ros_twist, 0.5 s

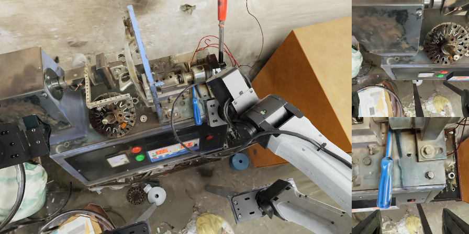R 288 -152 440, 45 -2 -89, -5 -100 0, 57. L 278 281 616, 47 1 -88, 1 -100 -1, 98. Camera 122 17 1015, 28 -7 -96, -26 -97 0

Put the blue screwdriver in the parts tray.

right_twist: {linear: {x: 0.007, y: 0.071, z: -0.138}, angular: {x: -0.04, y: 0.04, z: -0.01}}
right_gripper: {position: 0.048}
left_twist: {linear: {x: 0.000, y: 0.000, z: 0.000}, angular: {x: 0.00, y: 0.00, z: 0.00}}
left_gripper: {position: 0.098}
